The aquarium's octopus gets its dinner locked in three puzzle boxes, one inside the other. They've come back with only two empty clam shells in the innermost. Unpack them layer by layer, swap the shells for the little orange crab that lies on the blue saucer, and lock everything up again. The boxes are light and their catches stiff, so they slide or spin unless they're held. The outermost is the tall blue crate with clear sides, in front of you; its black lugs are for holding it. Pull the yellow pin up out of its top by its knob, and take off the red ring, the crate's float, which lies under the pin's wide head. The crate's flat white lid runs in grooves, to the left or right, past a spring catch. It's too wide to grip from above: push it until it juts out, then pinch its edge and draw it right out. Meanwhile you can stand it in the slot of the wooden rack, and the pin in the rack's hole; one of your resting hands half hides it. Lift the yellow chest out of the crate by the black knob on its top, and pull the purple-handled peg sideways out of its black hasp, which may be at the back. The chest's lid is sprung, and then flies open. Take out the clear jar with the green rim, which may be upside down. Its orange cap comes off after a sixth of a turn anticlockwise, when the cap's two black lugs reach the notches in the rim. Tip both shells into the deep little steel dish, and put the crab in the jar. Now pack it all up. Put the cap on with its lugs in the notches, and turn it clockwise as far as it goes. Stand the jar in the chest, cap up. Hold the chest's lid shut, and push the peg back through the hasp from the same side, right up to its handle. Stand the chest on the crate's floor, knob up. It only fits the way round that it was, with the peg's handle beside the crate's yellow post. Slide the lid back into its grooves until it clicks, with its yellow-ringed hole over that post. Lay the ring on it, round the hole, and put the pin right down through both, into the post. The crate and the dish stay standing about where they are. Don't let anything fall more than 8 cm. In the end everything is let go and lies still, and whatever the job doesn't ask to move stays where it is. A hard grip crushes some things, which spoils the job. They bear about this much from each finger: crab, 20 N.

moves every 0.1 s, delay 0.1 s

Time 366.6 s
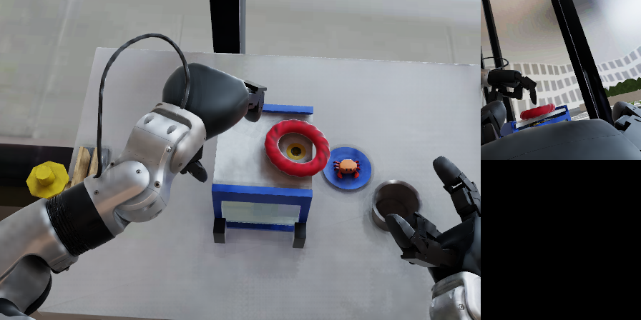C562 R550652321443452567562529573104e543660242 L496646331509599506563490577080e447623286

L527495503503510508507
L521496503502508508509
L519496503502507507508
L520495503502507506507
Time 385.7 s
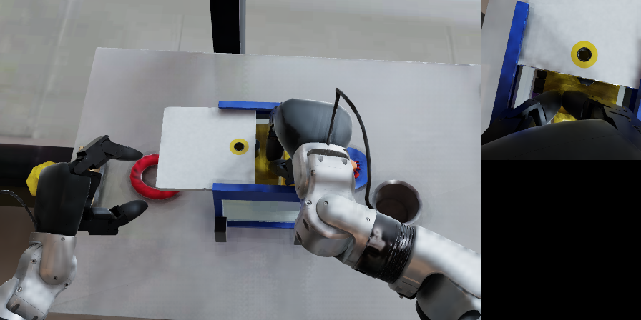C562 R510660333466594500482493598000e551632285 L466659325577544546494433574048e434647255

R503498502 L491491493522490512494
R502498502 L495491493522490512495
R501499501 L497491493522490512500
L502492492522490512500
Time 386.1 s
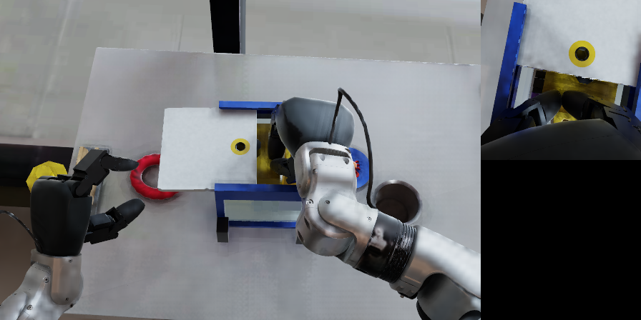C562 R510660333466594501483492598000e551632285 L466657322567539564497416554041e434648252

L505492492522490512500
L507494493519491511500
L507496494515493510500
L505498495511494508500
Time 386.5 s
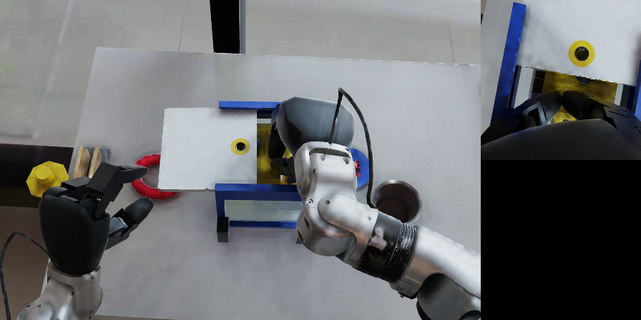C562 R510660333466594501483492598000e551632285 L470654320556529578504406533040e436651250

L503499495509495507500e507506495
L503500496507496506500e506506495
L502499497507496505500
L501499497507495505500
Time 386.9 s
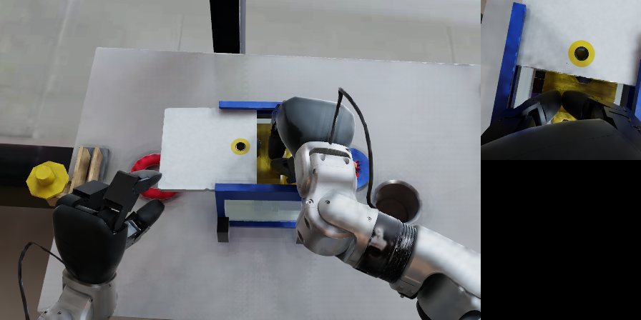C562 R510660333466594502483492598000e551632285 L473653319552525582508403524040e439653249

L501499497506496504500
L500501497504497503500
L498502498502498503500
L497502498
